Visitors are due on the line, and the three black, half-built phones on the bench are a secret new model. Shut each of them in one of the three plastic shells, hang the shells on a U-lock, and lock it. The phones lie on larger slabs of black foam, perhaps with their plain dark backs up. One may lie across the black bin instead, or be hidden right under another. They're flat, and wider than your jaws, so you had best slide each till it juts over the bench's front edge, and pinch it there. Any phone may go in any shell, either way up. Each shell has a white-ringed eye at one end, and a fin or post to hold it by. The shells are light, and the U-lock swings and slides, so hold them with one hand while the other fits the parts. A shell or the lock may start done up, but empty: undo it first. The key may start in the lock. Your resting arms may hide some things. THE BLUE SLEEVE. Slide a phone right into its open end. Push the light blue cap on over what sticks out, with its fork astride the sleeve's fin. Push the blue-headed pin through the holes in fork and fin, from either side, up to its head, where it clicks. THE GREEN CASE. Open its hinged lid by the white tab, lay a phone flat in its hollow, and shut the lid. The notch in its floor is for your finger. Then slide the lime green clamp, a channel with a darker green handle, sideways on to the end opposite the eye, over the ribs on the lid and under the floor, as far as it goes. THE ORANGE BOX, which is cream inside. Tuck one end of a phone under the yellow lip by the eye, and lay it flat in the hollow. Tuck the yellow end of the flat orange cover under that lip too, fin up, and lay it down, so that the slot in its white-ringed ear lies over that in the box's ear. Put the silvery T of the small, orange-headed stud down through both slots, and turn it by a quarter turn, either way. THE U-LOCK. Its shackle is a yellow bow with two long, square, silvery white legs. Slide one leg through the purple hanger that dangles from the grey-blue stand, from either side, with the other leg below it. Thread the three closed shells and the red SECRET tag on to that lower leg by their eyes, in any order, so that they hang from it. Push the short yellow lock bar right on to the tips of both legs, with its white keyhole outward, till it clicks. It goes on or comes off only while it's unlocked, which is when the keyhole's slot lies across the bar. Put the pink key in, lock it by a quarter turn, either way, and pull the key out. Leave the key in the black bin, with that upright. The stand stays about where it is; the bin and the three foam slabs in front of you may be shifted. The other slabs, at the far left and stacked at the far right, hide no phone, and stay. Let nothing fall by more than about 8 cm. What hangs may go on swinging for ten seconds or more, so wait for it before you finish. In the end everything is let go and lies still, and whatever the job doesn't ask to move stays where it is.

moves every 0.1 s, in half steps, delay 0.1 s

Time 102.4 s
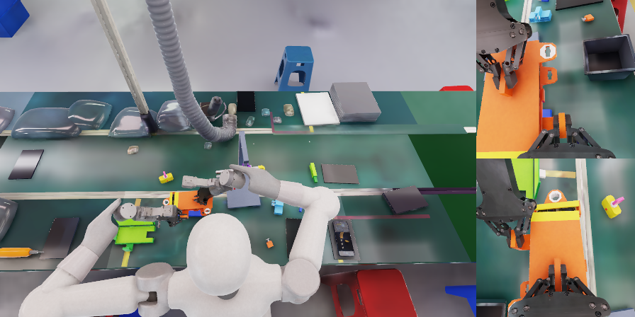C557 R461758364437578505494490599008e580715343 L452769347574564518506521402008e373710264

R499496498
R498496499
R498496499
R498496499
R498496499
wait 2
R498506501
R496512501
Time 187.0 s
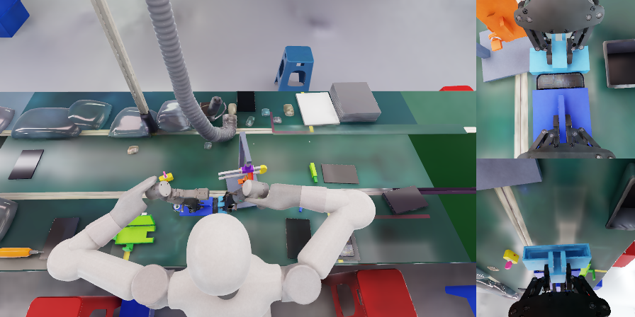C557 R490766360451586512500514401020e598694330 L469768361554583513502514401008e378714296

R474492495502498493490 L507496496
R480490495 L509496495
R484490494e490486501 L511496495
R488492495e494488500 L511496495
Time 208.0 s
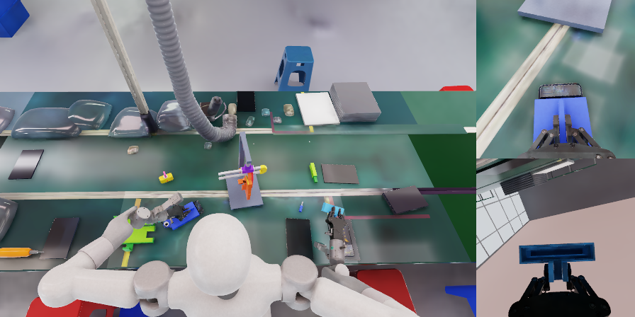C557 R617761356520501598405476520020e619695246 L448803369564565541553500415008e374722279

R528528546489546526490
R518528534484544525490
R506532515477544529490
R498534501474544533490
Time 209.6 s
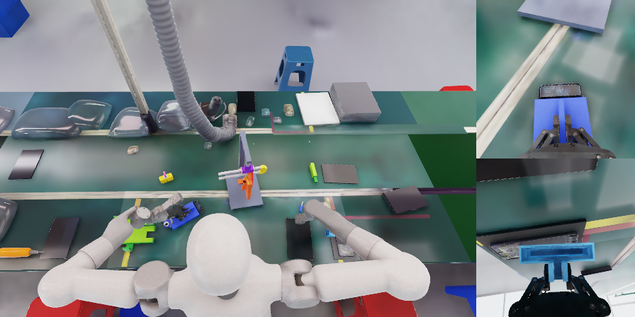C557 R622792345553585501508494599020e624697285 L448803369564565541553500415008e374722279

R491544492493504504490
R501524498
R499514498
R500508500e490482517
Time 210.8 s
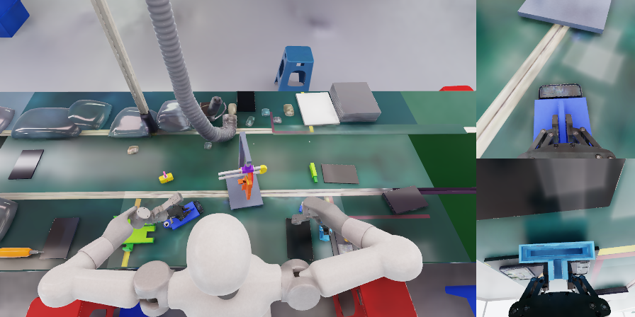C557 R620801344549587494513500599030e622694295 L448802369565565541553500415017e374722279

hold
hold
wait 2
R494488500 L498502501497500505500
R488478501 L498504499493500512500
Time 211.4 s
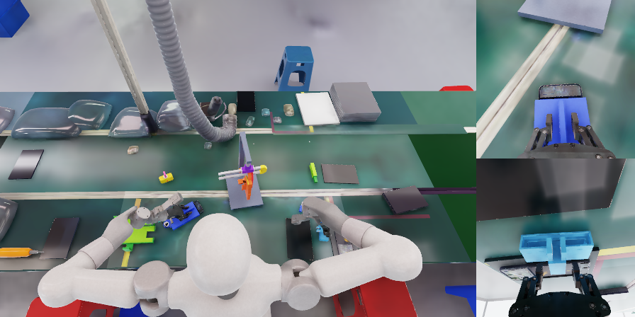C557 R620801344549587494513500599042e622694295 L448803369564565540553500415027e374722280

R480462504 L499502498487500520500
R474452503 L498502499483500528500
R478462504e484462509 L498500501485502527500
R485476504e484468511 L498502501485502527500
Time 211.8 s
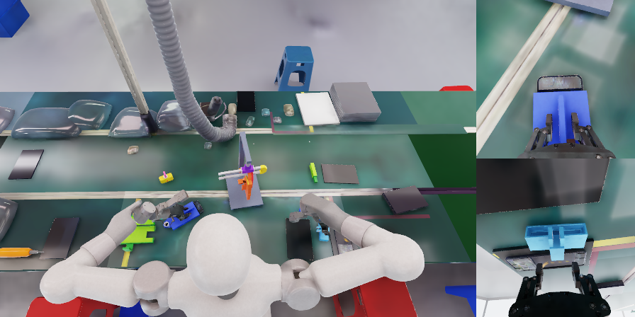C557 R615793344549587494513500599042e620690295 L447804368553578533554500416027e374722283

R497486503 L498502499489500520500
R498496501 L499500498493500512500
L498502499496500507500
hold
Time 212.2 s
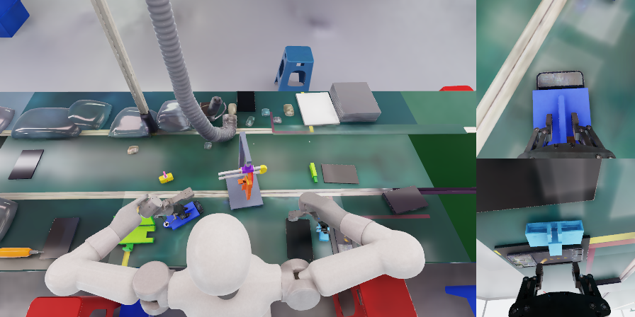C557 R614791345549587494512499599042e619686296 L446804368543586527553500415027e375723287

hold
hold
hold
hold
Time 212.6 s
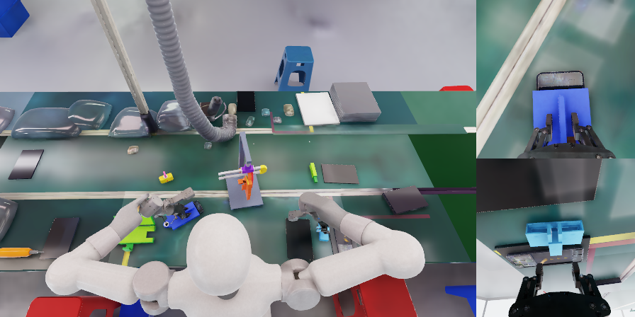C557 R614791345549587494512499599042e619686296 L446805368542586527553500415027e376723288

hold
L499500498500500500473
L499500498500500500473
L500500500500500500484
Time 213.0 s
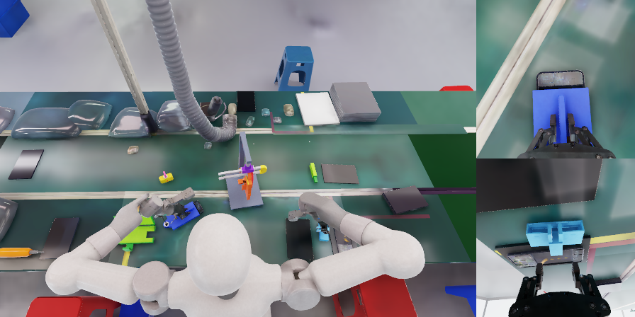C557 R614791345549587494513500599042e619686296 L446805367542587527553500415012e376723288

L500500500500500500493
L500500500500500500493
L500500500500500500493
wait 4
R502500508499492498500 L500486500
R506498513499484498500 L500470500
R511498530501466496500 L503444503
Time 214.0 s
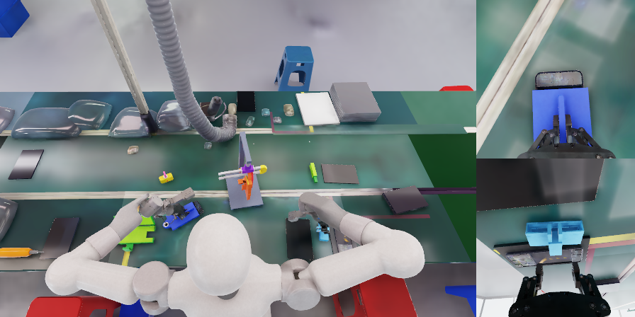C557 R614791345550587495509500600042e618686296 L446804367542587526553500415008e375722288

R517498543502452493500 L504428505
R521496550501442489500 L511430503504506499493
R522494556501436489500 L517440501502512499493
R522494556499434490500e511502466 L538448493502524499493
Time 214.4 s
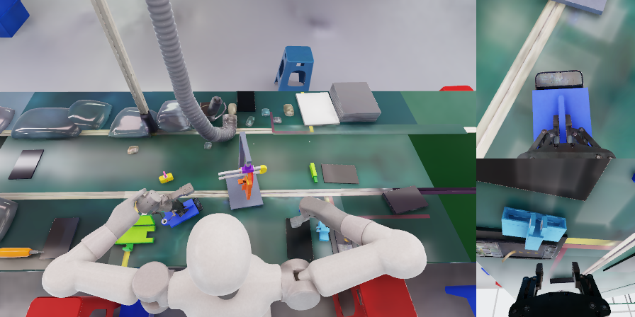C557 R618791355552584516471500596042e618683294 L447792366542587524551499414008e375720287

R524494555499436490500e515508458 L557448488504534501493
R520500555502438491500 L574446481504544499493
R522496556502436491500 L579442477502548499493
R526494553499436490500e499488475 L566452483502542501493e519502553
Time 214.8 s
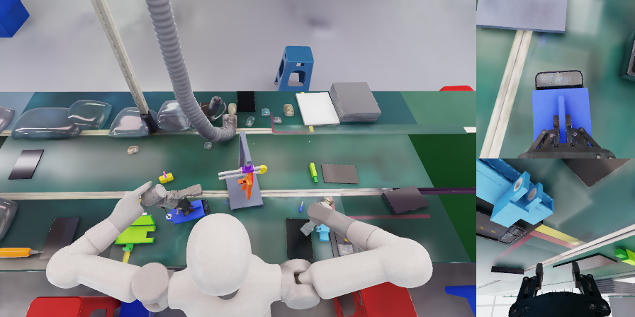C557 R621790368544580541428503569042e618681289 L459782362547587513526500403008e377718293

R530492554500436487500e507502473 L553460489504534499493e519504544
R526496553502438491500 L538474493501520498493
R527498550502440491500 L522484496500512500493
R528498548499442490500e512522492 L511488501502506499493
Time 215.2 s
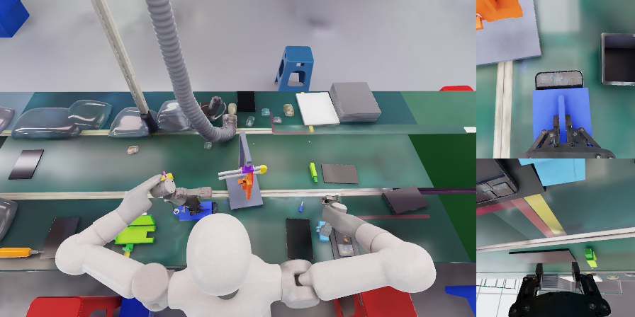C557 R625789380524576560404510526042e618680286 L468776359549587503506500400008e380718301

R527502542497444490500e520538490 L505494503
R519498538500446494500 L501496502
R519498530500446494500
R515504510496446495500
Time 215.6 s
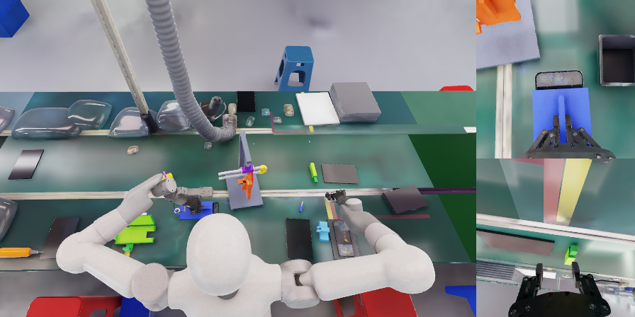C557 R628788388504576565402516488042e620683286 L469775359549587503504501400008e380718302

R511506495494448495500e514534498 L502496501
R504506470493450496500e512526490
R495504456494454500500
R490506428489450499500
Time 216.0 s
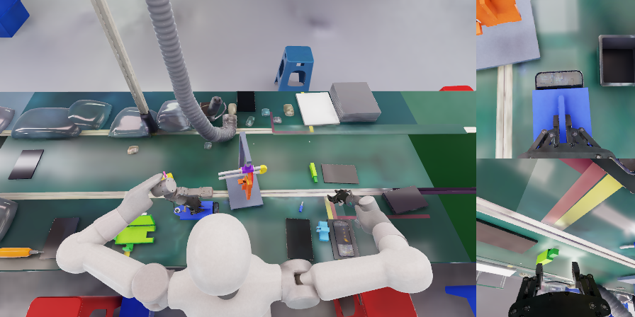C557 R628789386478579557418517445042e622688286 L469775359549587503504501400008e380718302

R484508403485444498500
R485510392482440497500
R485510390482438497500e502502491 Le501488502
R486510400485446498500e505508488 Le501488502
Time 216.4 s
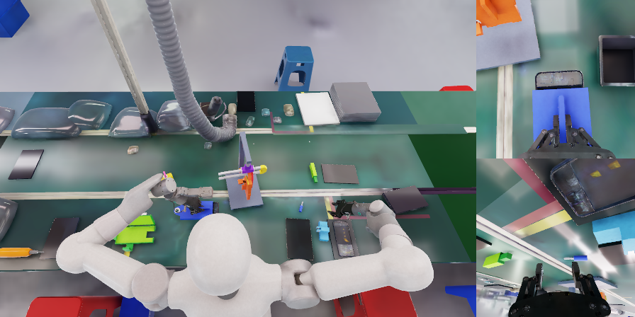C557 R623791365458584534450510414042e621686286 L469774359549587503504501400008e380717302

R482506418488452501500 L496502501
R487504435490462501500
R491504448492472500500
R495506462494480500500
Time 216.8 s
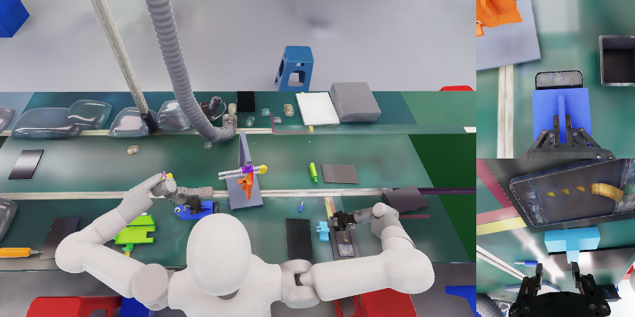C557 R620792349451586512481503402042e621687285 L469774359549587503504501400008e380716302

R497504474496486499500
R498502486498494499500
R500502494
Re504506493
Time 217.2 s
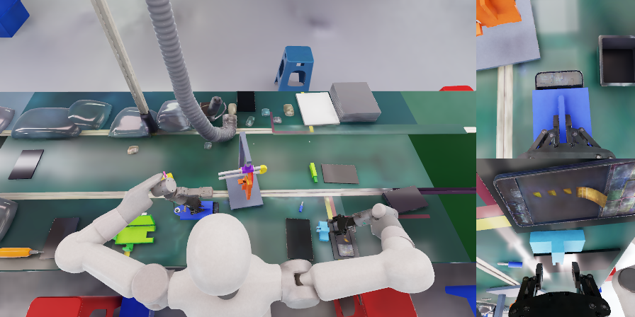C557 R619793345450587506490501401042e621686285 L469774359549587503504501400008e380716302

Re504508493
hold
hold
hold
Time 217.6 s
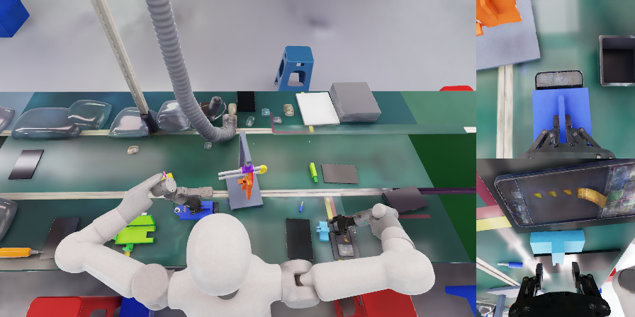C557 R619793345451587506490501401042e622687284 L469774359549587503504501400008e380716302

R495510497
R489518499
R484526501501502502500
R480532502
R482532501
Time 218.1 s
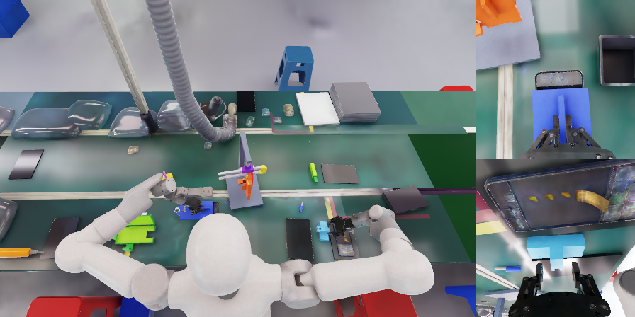C557 R618796344451587506489500401042e622688284 L469774359549587503504501400008e380716302

R482528503
R486520502
R488516501
R495510504501500502460
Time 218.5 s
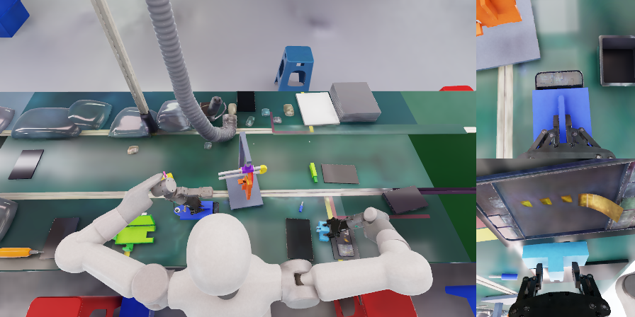C557 R615802344450587506489500401042e623692285 L469774359549587503504501400008e380716302

R497504503501500502460
R501500502500500500472
R501498502500500500482
R500498500500500500481
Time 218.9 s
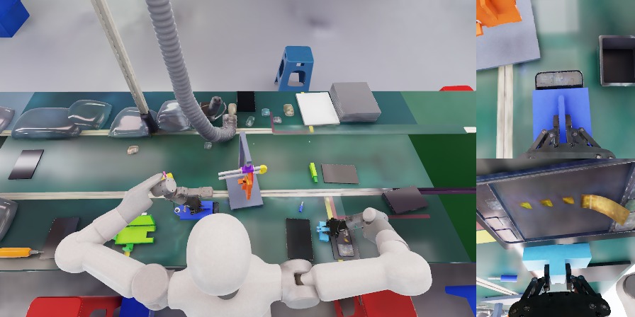C557 R614803344450586506489500401020e624693284 L469774359549587503504501400008e380716302

R501500502500500500481
hold
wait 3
R500486500
R500472500
